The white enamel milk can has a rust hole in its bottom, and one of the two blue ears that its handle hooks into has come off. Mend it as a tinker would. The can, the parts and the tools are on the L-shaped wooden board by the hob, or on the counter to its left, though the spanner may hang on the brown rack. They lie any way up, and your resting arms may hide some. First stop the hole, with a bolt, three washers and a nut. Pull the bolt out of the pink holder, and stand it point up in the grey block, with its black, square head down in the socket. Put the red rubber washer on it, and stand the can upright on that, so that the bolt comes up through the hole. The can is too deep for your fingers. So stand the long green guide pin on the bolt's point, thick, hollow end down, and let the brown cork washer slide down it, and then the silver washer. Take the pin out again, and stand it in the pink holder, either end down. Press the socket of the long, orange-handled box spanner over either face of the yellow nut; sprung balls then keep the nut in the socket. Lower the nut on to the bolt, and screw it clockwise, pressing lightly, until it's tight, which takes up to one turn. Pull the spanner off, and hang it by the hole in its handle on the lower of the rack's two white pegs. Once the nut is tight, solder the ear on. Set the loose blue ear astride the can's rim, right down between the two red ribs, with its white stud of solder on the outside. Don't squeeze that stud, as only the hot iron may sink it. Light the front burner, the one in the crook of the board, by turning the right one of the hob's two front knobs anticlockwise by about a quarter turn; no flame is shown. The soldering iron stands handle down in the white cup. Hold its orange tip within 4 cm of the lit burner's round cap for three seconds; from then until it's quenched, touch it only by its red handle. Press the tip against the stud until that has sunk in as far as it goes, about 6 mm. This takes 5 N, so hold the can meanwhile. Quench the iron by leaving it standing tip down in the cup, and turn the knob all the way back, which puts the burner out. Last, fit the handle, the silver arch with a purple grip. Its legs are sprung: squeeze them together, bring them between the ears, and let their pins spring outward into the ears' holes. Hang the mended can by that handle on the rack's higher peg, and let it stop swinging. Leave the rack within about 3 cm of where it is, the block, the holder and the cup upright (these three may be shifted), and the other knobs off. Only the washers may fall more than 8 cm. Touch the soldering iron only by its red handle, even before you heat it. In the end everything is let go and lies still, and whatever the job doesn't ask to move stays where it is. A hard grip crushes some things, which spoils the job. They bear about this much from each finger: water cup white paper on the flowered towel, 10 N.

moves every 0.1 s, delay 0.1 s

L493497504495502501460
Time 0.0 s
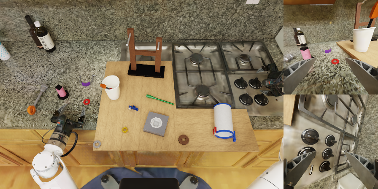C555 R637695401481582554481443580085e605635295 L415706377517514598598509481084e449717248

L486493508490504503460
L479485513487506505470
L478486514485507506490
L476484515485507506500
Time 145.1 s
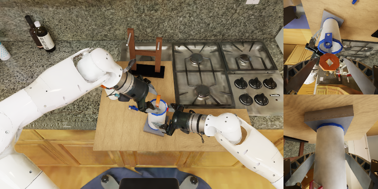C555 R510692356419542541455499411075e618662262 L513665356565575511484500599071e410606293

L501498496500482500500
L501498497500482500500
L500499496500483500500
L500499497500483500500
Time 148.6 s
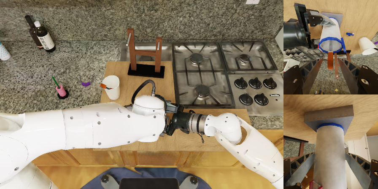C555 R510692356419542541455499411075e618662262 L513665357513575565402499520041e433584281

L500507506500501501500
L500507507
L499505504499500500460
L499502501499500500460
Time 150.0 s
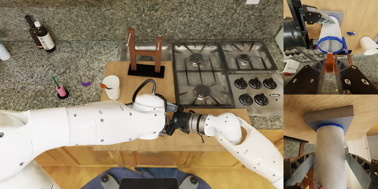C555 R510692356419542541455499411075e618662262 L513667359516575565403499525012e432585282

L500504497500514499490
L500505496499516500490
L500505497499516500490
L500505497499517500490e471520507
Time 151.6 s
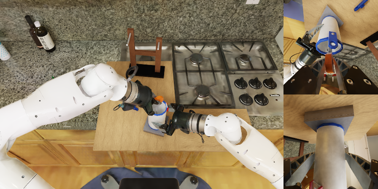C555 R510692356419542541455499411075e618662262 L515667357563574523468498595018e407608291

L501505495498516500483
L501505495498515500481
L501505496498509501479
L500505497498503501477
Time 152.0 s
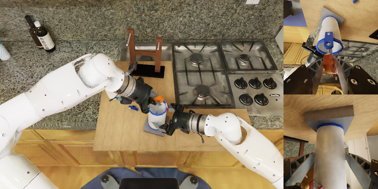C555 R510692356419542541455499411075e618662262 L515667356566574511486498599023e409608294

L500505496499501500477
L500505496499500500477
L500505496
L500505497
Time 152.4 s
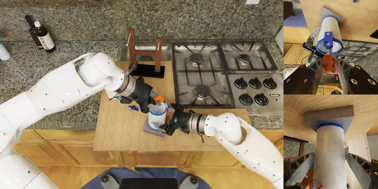C555 R510692356419542541455499411075e618662262 L515667356567574511486498599023e409608295

L500505497
L500505497
L500505497
L500505497
L500505497
L500505497
L500505497
L500505497498501501540
L500505497498501501540
L500503498499500501540
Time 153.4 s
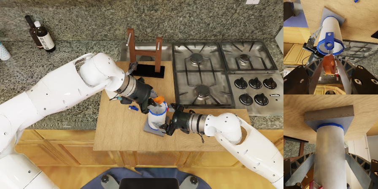C555 R510692356419542541455499411075e618662262 L515669355566575509487500599049e410608295

L501498500501500500523
L501497500500501499508
L501497500
hold
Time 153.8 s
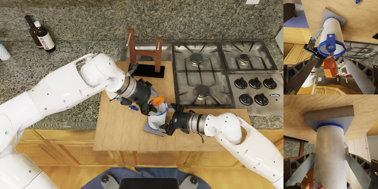C555 R510692356419542541455499411075e618662262 L515668355566575509487500599071e410608295

hold
hold
L500499500500494500500
L500499499500488500500
L500497497500485500500
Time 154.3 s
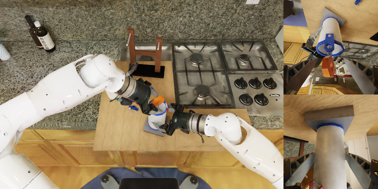C555 R510692356419542541455499411075e618662262 L515668356565575515478500597071e408608293

L500496497500483500500
L500495496501483500500
L500496496501483501500
L499497496500483501500
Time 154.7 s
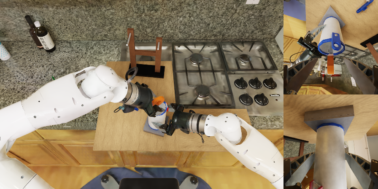C555 R510692356419542541455499411075e618662262 L515667356559575532453500588071e406606289

L499497496500483500500
L499497497500482500500
L499499497500482501500
L499499498500483501500
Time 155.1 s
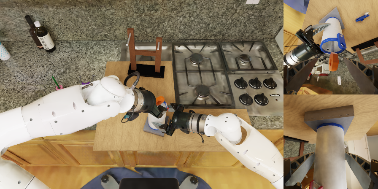C555 R510692356419542541455499411075e618662262 L515665355548574546431500572071e409600285

L498499498500483501500
L498498498500482501500
L499498497500482501500
L499497498501482501500
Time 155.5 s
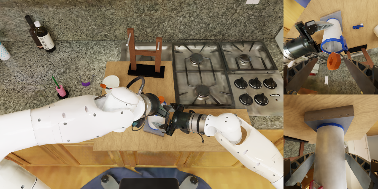C555 R510692356419542541455499411075e618662262 L514665355534575557414501551071e417592282

L499497498501483501500
L500497497500483501500e526488502
L500496498500482501500e527490504
L502496498500482500500
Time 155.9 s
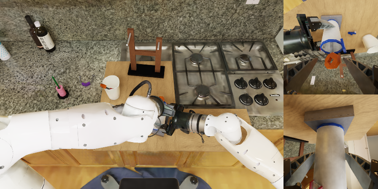C555 R510692356419542541455499411075e618662262 L513664354517575564403500526071e428586281

L501496499501482500500
L501495499501483501500
L501495499500483501500
L501495499501483500500
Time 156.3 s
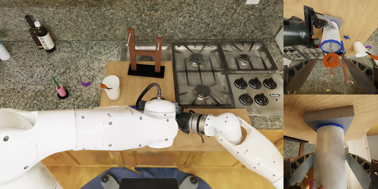C555 R510692356419542541455499411075e618662262 L512663353498575566400499499071e440583282

L501495499501485500500e525498503
L501497500500492500500e513500504
L502499501
hold
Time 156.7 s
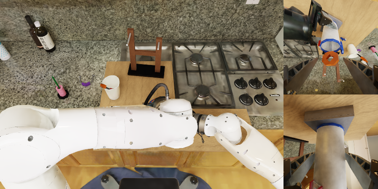C555 R510692356419542541455499411075e618662262 L512662353490575565401499486071e448582282

hold
hold
L500502503500496500500
L499504505500492500500
L499506507500491500500
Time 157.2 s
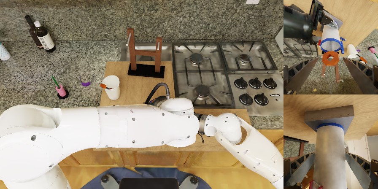C555 R510692356419542541455499411075e618662262 L512662354486575565402499480071e450582283

L498505508499491500500
L498504507499492500500
L499502505500495500500e514498494
L499503504500495500500e516497492
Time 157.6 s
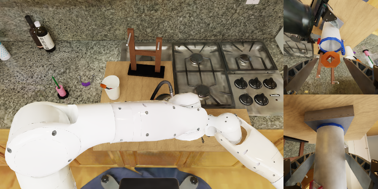C555 R510692356419542541455499411075e618662262 L512665356480576562405499470071e457583285

L498501507500493501500
L498502507500493500500
L499502504500496500460
L499501501500499500460
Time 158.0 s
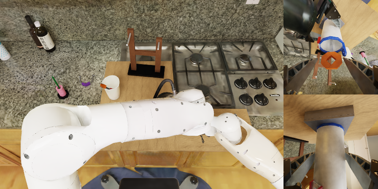C555 R510692356419542541455499411075e618662262 L512665358475576560407499463058e461583284

L500500500500500500460
L499500500500500500460
L499500500500500500460
L500500500500500500460
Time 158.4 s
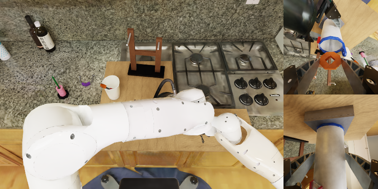C555 R510692356419542541455499411075e618662262 L512665358475576560407499463051e462583284

L500500500
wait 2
L500500500
L500493500
L500487500
L499475501
L500468501e500493484
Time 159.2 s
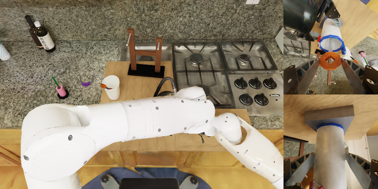C555 R510692356419542541455499411075e618662262 L511661358474576559407497463051e461582282

L502463501e501492482
L501460503
L500461502
R501500500500500499514 L502461503
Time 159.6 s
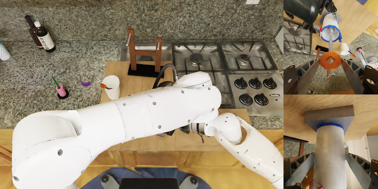C555 R510692356419542541455499411075e618662262 L511647358474576559407497463051e461580277

R501500500500500499510 L503461504e505496485
R500500500501500500509 L502461505501501499490e508496484
R507497496 L500472520502504500490
R516495491 L500484532502507500490
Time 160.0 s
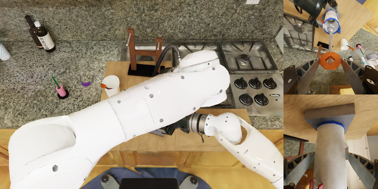C555 R511691355419542541455500411084e619660261 L512633361477576561406498466051e462579275

R521493491 L500493535500508499490
R523495490 L500500535500508499490
R523494490 L500508535500508499490e500505512
R524494490 L500514534500508500490e501506513
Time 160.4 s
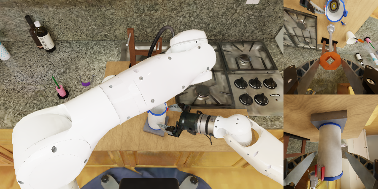C555 R518686351418541541455500410084e621650255 L513633375486576563402499479051e461581280

R516498494 L498507522501503501490
R508503498 L499510521500504500490
R501503498 L501512528500507500490
R500502499 L498517533500507500490
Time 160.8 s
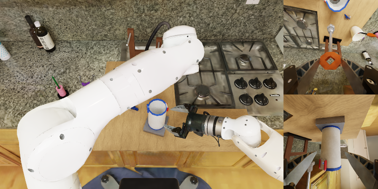C555 R522685350419542541455501411084e621643252 L513637386491575565401498487051e461583285

L499510521500504500490
L499510520500504500490
L501512528501507500490
L498519533500508500490e492517525
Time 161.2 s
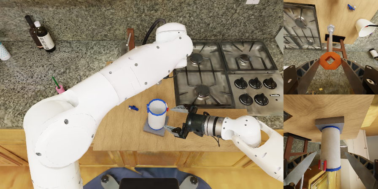C555 R522686350419542541455501411084e621643252 L514642396496575566400498497051e460587291

L498512520500504500490e493512518
L501514517499504499490
L504516521500506499490
L499521524500505500490
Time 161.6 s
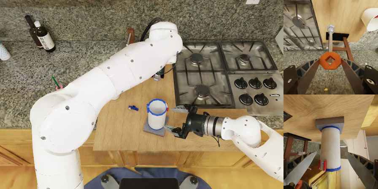C555 R522686350419542541455500411084e621643252 L514649405502575566400499505051e458592298

L498516519500504500490
L499512514
L499511512500502500490
L500510510500503500490
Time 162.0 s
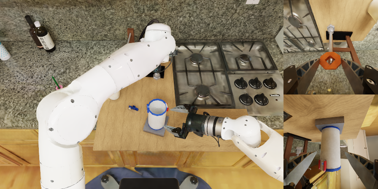C555 R522686350419542541455500411084e621643252 L514655411505575566400499509051e458596303

L500509508
L499506507
L499505507500501500490
L500504506
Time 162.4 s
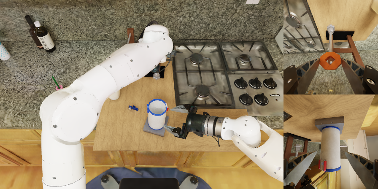C555 R522686350419542541455500411084e621643252 L514658414507575565401499512051e458598305

L499504506501501501490
L499505505501502501490
L500504504e497505505
L499502502
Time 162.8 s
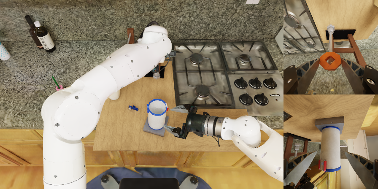C555 R522686350419542541455500411084e621643252 L514660416507575566401498514051e458599306

hold
hold
hold
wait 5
L501500509499503499490
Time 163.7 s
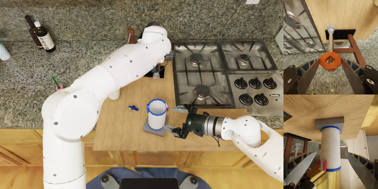C555 R522686350419542541455500411084e621643252 L514659416508575566401498514051e458601307

L501500517498507499490
L500501520499505499490
L501502517
L503503515
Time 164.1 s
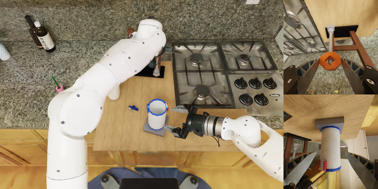C555 R522686350419542541455500411084e621643252 L515659423513576564402500520051e460605310

L502503515
L500503510
L501503508
L502502508
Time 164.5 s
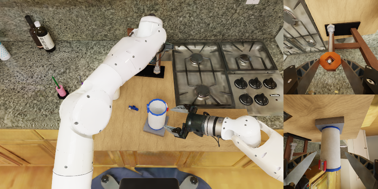C555 R522686350419542541455500411084e621643252 L515660427513576564402500520051e464610313

L501503508
L501502507
L501504506
L501506504
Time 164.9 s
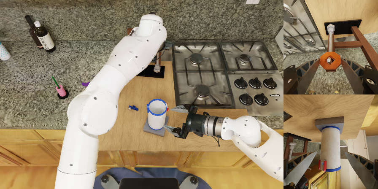C555 R522686350419542541455500411084e621643252 L516661430513576564402500520051e467613314

L500507502
L501504502500500500514
L500503501500500500514
L500503500500500501513
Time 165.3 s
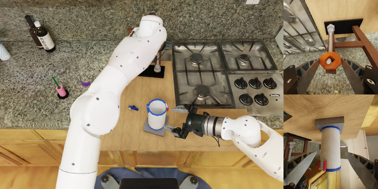C555 R522686350419542541455500411084e621643252 L516662431513576564402500520062e468615315

hold
hold
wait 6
L498486490
L496471480
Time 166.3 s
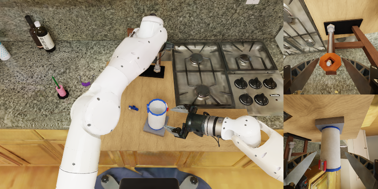C555 R522686350419542541455500411084e621643252 L515662429512576563402499520064e466612313

L493468474498497498500
L490477471494493496500
L488499475491490495463
L487512480489487494463
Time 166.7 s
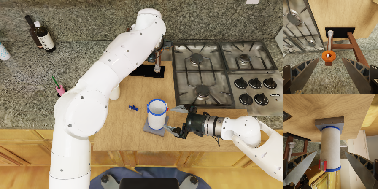C555 R522686350419542541455500411084e621643252 L511654419510580559401505510051e461605310

L487521482488486494476
L488521483488486493495
L486521483488486493500e489509507
L486521483488486493500e488510508
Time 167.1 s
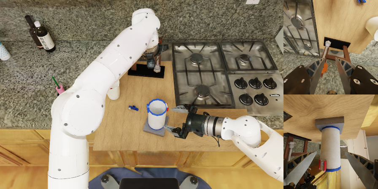C555 R522686350419542541455500411084e621643252 L505663411505589546402512488028e458606311

L489521482488486492500
L488520482488486493500
L486521482487486494500
L487521482488486493500
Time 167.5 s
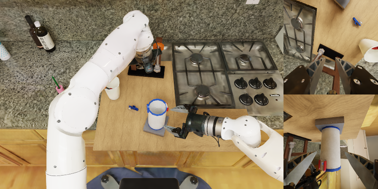C555 R522686350419542541455500411084e621643252 L499671404506595530408517465028e454609313

L487521483488485493500
L486521482487486493500
L487522482488486493500
L485520483488485493500
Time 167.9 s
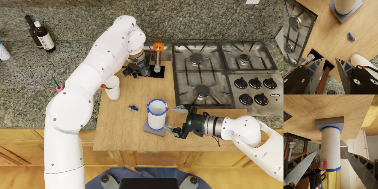C555 R522686350419542541455500411084e621643252 L493680397511598516420518443028e449613315

L487521481488486494500
L487522482488486494500e487505501
L486522481487486493500e486504500
L483521483488486495500
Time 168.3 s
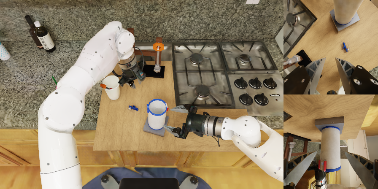C555 R522686350419542541455500411084e621643252 L489688389519598501436513425028e443615316

L488513490493491497500
L493512490494493497500
L493512489493492496500
L491513489493492496500
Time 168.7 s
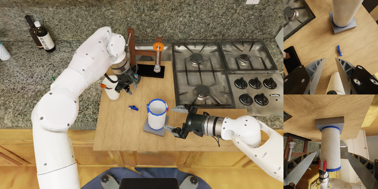C555 R522686350419542541455500411084e621643252 L485693385524597493447507416028e439617316

L493509492495494498500
L495507494496495498500
L497507494496496498500
L496507495496496498500e500498499
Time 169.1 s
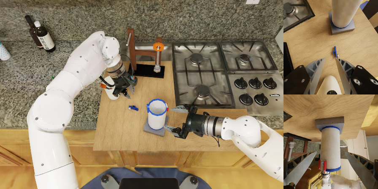C555 R522686350419542541455500411084e621643252 L482696382528596489453504412028e436618316

L497506495496497498500e501497499
L494505496498497500500
L495504496498496499500
L497503496498497498500
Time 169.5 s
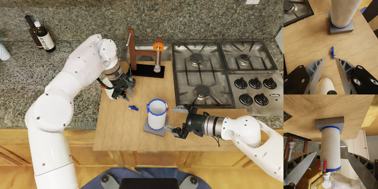C555 R522686350419542541455500411084e621643252 L481699380530594486458500409028e435618316

L498501499
hold
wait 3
L504512498498500501500
L507522497497500501500
